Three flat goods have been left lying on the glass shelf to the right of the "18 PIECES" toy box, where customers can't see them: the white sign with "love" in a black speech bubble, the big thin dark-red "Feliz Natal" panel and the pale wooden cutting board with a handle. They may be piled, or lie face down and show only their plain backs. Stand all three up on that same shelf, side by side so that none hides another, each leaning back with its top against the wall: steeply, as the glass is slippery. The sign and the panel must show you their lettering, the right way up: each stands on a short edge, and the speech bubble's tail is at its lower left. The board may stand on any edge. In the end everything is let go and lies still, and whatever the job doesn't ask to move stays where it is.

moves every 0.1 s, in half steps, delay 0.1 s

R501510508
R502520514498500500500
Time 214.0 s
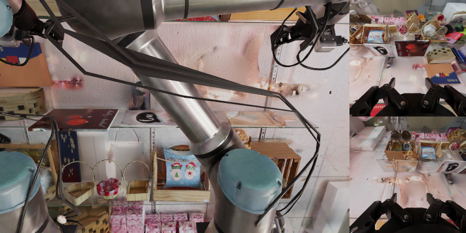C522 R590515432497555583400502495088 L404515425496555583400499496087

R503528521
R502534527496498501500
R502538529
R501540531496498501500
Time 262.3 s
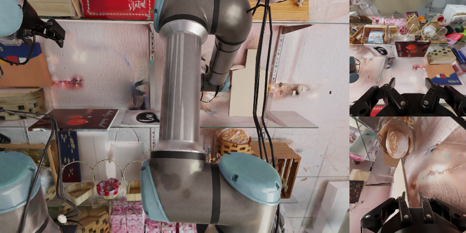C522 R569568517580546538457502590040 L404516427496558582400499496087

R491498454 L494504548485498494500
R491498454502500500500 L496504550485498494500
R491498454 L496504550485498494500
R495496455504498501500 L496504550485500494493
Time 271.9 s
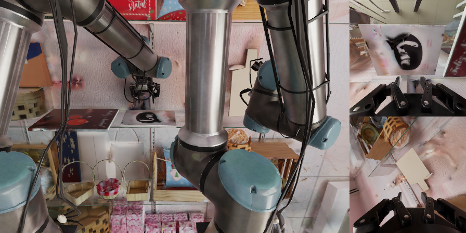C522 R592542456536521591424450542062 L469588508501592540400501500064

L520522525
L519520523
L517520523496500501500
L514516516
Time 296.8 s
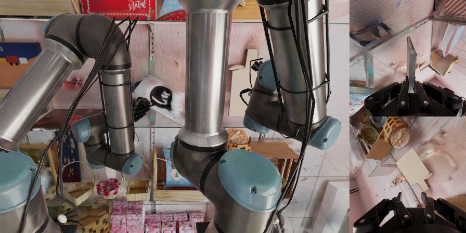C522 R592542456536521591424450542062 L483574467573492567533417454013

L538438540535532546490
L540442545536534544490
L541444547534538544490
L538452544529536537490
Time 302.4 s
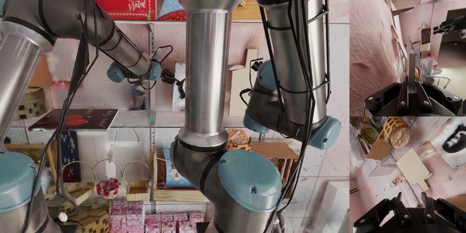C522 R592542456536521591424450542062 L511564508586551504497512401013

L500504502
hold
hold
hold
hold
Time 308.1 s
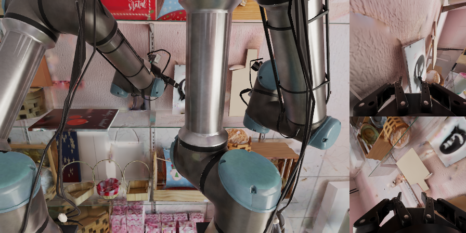C522 R592542456536521591424450542062 L503568519571550550559498419047

L486496498
L488496498
L488496498500496500500
L490498498
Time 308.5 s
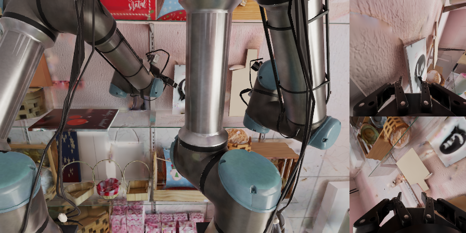C522 R592542456536521591424450542062 L501568518570550552560498420047

L490498498
L490498498500496500500
L490498498
L490498498
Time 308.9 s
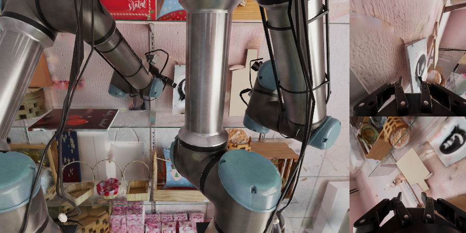C522 R592542456536521591424450542062 L500568518569550552561498421047

L490498500500496500500
L490496500
L490496498
L490496498500496500500
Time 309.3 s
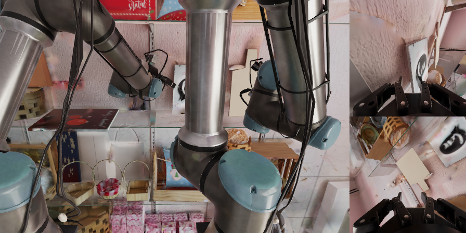C522 R592542456536521591424450542062 L499568518569550553562498422047

L492498499
L494498499
L496498499
L496498499
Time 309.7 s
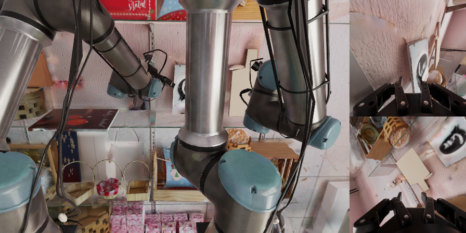C522 R592542456536521591424450542062 L498568518568550554563498422047

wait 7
R488500502500500502500 L500500488
R477502504 L496500477
R465504507499498504500 L493500467
R458506508499498506500 L492498460
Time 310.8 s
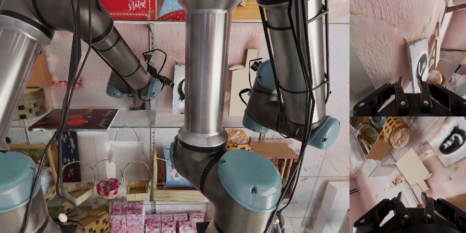C522 R591542457536521591424450542062 L497567517568550554564498423047

R454506509499498506500 L493500456
R452508511499498506500 L491500454
R452508511499498506500 L491500454
R452508511499498506500 L491498454
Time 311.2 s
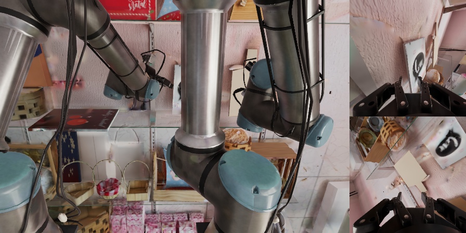C522 R586543458535522591425448541062 L496567512568550554564498423047

R452508511499498506500 L489496456
R450506510499498506500 L484494459502498500500
R450506510499498506500 L480492460
R450506510499498506500 L478492462
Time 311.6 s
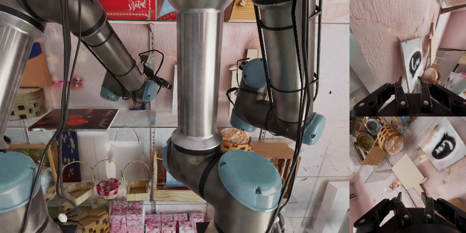C522 R580544459534523591426447541062 L494567507567550555564498423047

R450508508499498506500 L477492464
R450508508501498506500 L475490464500498500500
R450508508501498506500 L475490466
R452506511501498506500 L473490465
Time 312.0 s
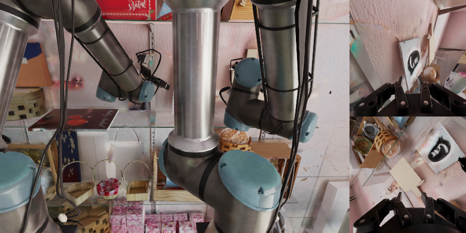C522 R574545460532524592427445540062 L492566502567549555564499423047

R452508511499498506500 L471490467500496500500
R452508511499498506500 L468488469
R452508511499496506500 L466486470502496498500
R452508511499496506500 L464486472502496498500
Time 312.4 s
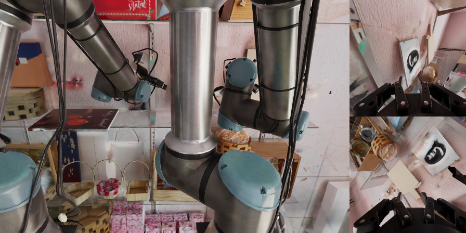C522 R568546461531525592428443540062 L488565498566549556565499424047

R452508511499496506500 L464486472
R452510509499498506500 L464486472502496500500
R452510509499498506500 L464484472500496500500
R452510509499498506500 L466484472500496500500
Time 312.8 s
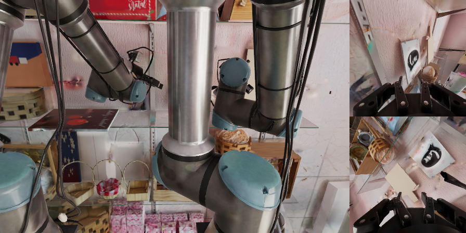C522 R562547463529526592429442539062 L484563495566549558566499425047

R452508509501498506500 L464484472500494500500
R452508509501498506500 L464486472
R452508507501496506500 L464486472
R452510507501496506500 L464486472502496498500
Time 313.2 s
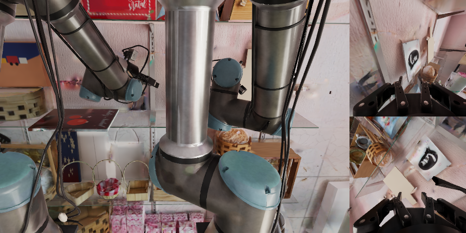C522 R557548464527527592430440538062 L480561491564549559568499427047

R450510506501496506500 L462486472
R450510506501496508500 L464484472502496498500
R450510506501498508500 L462484472
R453508505501498506500 L466486472500496500500
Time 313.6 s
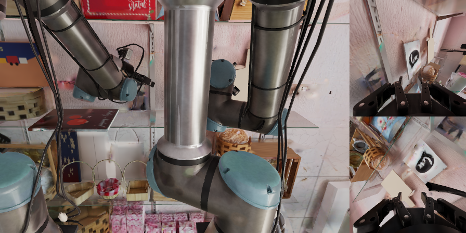C522 R551549464525527593431438537062 L475559488564548560569499428047

R453510503501498506500 L466486472500496500500
R453510503501496506500 L466486472500496500500
R453512503501496506500 L464486472500496500500
R453512503501496506500 L462486472502496500500
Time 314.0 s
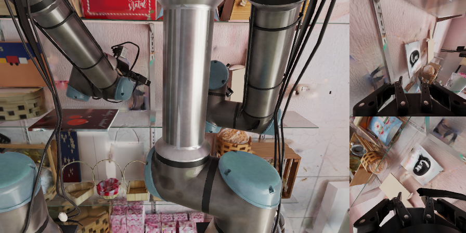C522 R545550465523528593432436536062 L471557485563548561570499429047

R451512502501496506500 L462486472502496498500
R451512500501496508500 L462486472
R451512500501496508500 L464486472502496498500
R453512501501496506500 L466486472
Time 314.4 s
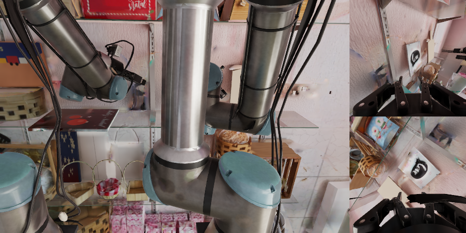C522 R539552465521528594434434535062 L466556481562547563571500430047

R453512501501496506495 L466486472500496500505
R454512499501496506495 L466486472500496500505
R454512499501496506495 L464486472500496500505
R454514499501496508490 L464486472500496500505
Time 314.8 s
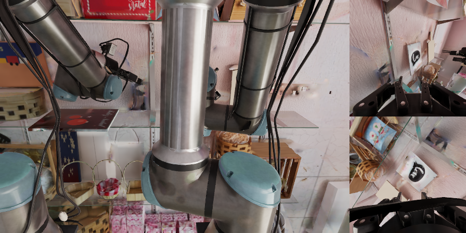C522 R534553465519528594435432533060 L462554478561547564573500431049

R452514498501496508500 L464486472
R452514498501496508500 L464486472500496500500
R452514496501496508500 L464486472500496500500
R454514497501496506504 L464486472502496500500
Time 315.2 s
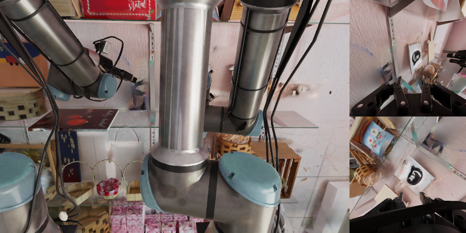C522 R528555465516529594437430532053 L458552475560547565574500432052

R454514497501496506505 L464488472502496498500
R454514495501496506505 L464488472
R454514495503496507505 L464486472500496498500
R452516494503496509500 L466486472
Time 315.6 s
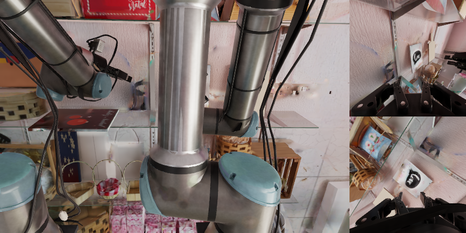C522 R522557464514529595438428531057 L453550471559546567575500434052

R452516494503496509500 L464486472500496500500
R452516494503496509500 L464486472
R453516493501496508500 L464486472502496500500
R455516493501496508500 L466486472
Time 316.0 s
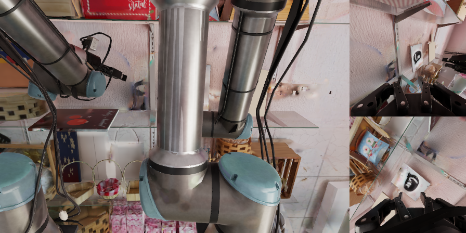C522 R517559463511528595440425529057 L449548468558546568576500435052

R455516493501496508500 L466486472502496500500
R455516493503496507500 L466486472500496500500
R452516494503496507500 L464488472500496500500
R452516494503496507500 L464488472500496500500
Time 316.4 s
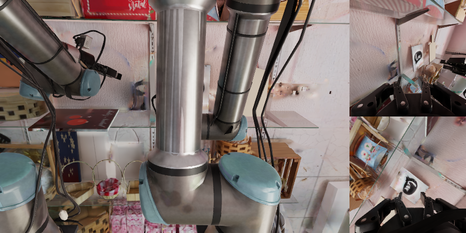C522 R511561462509528596442423528057 L444546465557545569577500436052

R452516494503496509500 L464488472500496498500
R453516493501496508500 L464486472
R453516493501494508500 L464486472500496498500
R453516493501494508500 L464486472
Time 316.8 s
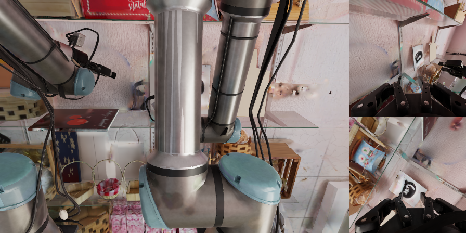C522 R506563462506527596444421526057 L440545461556545570578500438052

R453516493503494509500 L464486472500496500500
R453516493503496509500 L464486472500496500500
R453516493503496509500 L464488472502496500500
R453516493503496507500 L464488472502496500500
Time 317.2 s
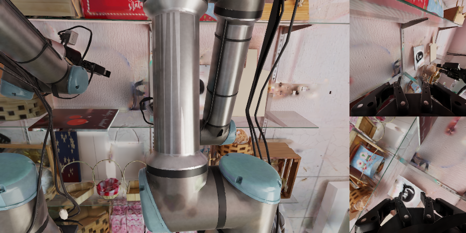C522 R500565461503527596446419524057 L436543458555544571579500439052

R453516493501496506500 L464488472502496500500
R453516493501496506500 L464486472
R453516493501496508500 L464486472500496500500
R455516493503496509500 L466486472
